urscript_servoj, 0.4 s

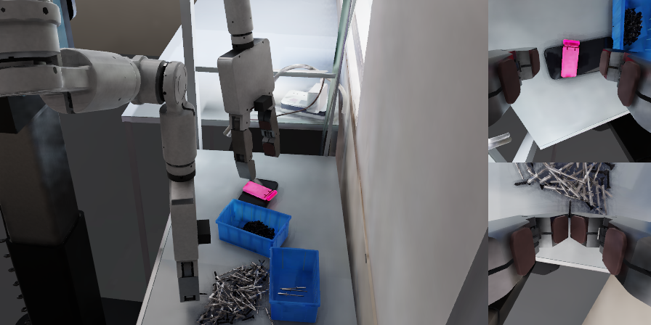R joints 16 80 -25 -103 -79 -65 -108, 401 -210 25, 0 0 -100, 23 -97 0, 13. L joints -4 75 156 81 -84 -108 138, 489 152 98, 16 -8 -98, -42 -91 0, 101. Camera 615 -937 830, -12 82 -55, 99 15 0
servoj([0.2754, 1.3934, -0.4405, -1.7988, -1.3704, -1.1404, -1.8882]) # right
rq_move(222) # right
servoj([-0.0775, 1.3142, 2.7224, 1.4196, -1.4645, -1.8795, 2.4082]) # left
rq_move(2) # left

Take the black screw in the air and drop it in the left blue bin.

servoj([0.3033, 1.4247, -0.3839, -1.7818, -1.3203, -1.1894, -1.9649]) # right
rq_move(223) # right
servoj([-0.0203, 1.3377, 2.6296, 1.3232, -1.4586, -1.9720, 2.0731]) # left
rq_move(4) # left
